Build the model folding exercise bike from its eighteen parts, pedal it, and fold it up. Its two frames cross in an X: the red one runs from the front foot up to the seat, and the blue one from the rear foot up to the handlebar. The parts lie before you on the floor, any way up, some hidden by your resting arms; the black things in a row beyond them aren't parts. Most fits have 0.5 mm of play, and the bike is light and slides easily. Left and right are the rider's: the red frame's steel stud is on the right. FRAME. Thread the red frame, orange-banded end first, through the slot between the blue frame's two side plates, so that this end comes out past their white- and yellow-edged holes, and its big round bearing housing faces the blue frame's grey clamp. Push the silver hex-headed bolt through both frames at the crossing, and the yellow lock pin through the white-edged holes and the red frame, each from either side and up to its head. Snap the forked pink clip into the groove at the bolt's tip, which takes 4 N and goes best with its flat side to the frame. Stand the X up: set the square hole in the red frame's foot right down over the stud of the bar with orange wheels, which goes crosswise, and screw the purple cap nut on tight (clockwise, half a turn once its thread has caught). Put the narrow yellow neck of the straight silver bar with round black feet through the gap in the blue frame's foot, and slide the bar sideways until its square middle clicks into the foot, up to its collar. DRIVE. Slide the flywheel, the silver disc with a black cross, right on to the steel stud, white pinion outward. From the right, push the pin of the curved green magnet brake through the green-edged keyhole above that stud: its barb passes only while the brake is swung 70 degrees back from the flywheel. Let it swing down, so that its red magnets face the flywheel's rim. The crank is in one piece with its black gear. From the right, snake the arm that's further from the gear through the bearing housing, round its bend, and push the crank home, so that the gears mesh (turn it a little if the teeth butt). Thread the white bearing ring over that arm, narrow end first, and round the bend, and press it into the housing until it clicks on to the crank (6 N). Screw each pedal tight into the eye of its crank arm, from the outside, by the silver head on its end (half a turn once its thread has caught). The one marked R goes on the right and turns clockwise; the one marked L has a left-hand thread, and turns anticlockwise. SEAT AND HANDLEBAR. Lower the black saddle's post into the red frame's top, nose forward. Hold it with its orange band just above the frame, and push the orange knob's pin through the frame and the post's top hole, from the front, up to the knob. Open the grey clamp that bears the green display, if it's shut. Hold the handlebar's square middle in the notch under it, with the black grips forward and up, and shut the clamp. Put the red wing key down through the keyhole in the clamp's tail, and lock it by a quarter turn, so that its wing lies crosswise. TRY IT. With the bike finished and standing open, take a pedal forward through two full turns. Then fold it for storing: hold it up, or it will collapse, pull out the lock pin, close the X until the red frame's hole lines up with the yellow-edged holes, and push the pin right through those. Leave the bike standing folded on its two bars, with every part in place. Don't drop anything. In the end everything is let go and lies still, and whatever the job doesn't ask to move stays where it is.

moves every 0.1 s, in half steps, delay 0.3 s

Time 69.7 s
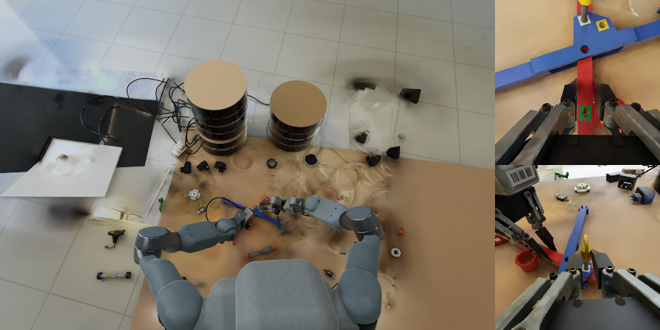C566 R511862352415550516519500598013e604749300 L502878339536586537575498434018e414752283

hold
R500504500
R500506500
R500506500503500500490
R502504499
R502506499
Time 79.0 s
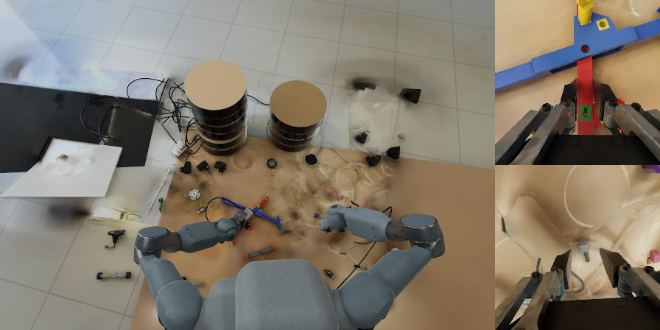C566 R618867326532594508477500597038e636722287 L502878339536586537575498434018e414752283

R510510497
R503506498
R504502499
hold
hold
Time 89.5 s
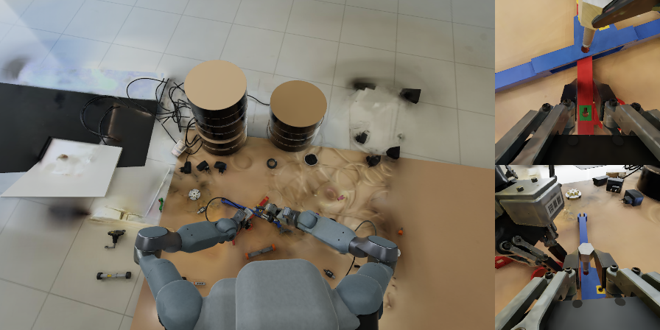C566 R506857346421552532537499593020e617760275 L502878339536586537575498434018e414752283

R500508500
R499508498
R499508498
R498508497
R496508495
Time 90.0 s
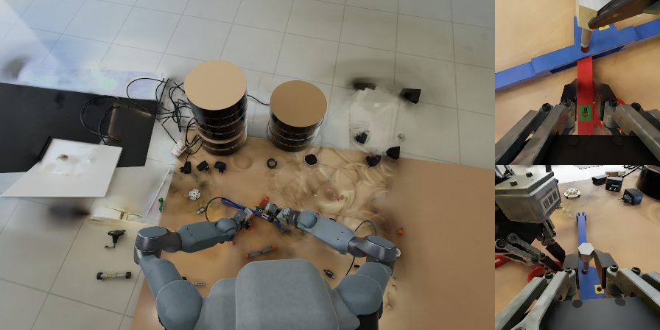C566 R506859346421551532537499593020e616760275 L502878339536586537575498434018e414752283

R498510494
R499510496
R499508496
R499508496
R499508496
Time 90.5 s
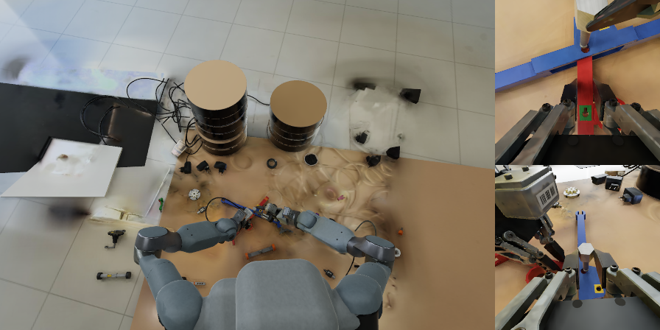C566 R506860347421551533537499593020e615761275 L502878339536586537575498434018e414752283

R499508496
R501508494
R501508494
R502508496
R502508496
R502508496
R502506496
R504506495
R504506495
R501506494
R501498494
R504490495
R504492495
R499494498
R497496500
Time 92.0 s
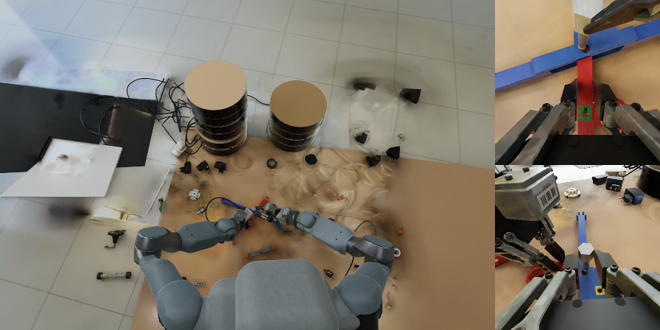C566 R505860346420551532537499593020e615761275 L502878339536586537575498434018e414752283

R497496500
R497496500
hold
hold
hold
hold
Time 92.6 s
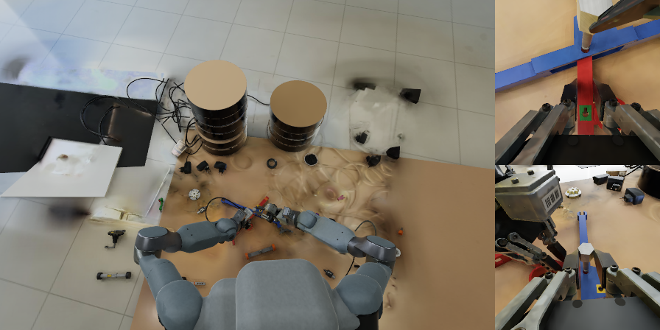C566 R506859346421552532537499593020e616761275 L502878339536586537575498434018e414752283

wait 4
R501502502
hold
R500504500
R500506500
R498508501
R497508500
R499508498
R500508497
R500508497
R500508497
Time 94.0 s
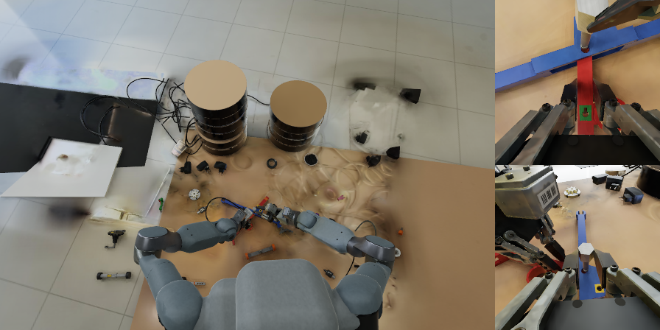C566 R506860346420551532537499593020e615761275 L502878339536586537575498434018e414752283

R502508496
R502508496
R502508496
R502508496
R502508496
R502508496
R502508496
R502508496
R502508496
R504508495
R504508495
R504498495
R504490495496498498490
R502492496
R498492501
R497496500
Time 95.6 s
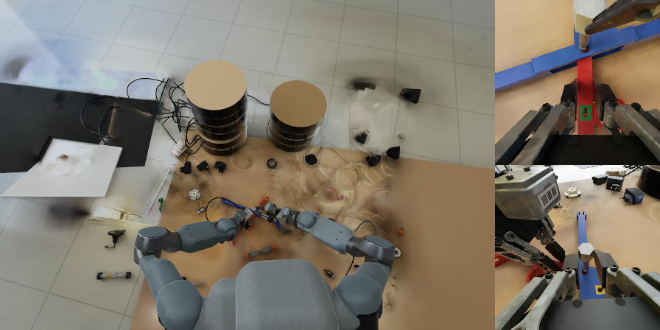C566 R506860346421552532537500593020e615761275 L502878339536586537575498434018e414752283

R497496500
R497496500
hold
hold
hold
hold
